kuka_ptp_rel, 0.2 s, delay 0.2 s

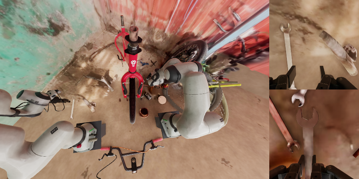R joints 7 66 -5 -109 -3 171 -41, 504 -388 43, -6 -8 -100, 76 -66 1, 18. L joints 48 39 -4 -134 -14 162 61, 322 698 186, -3 -20 -98, -4 -98 20, 50. Camera 102 -11 1106, 30 -9 -95, -12 -99 6

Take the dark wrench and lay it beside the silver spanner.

R: PTP_REL {A1 -3.96, A2 -7.13, A3 3.20, A4 -1.74, A5 0.92, A6 -6.38, A7 -1.77}
R: GRIP(0.0)
L: PTP_REL {A1 -0.11, A2 -3.65, A3 -2.88, A4 2.25, A5 -2.94, A6 -9.97, A7 -1.41}
L: GRIP(49.9)
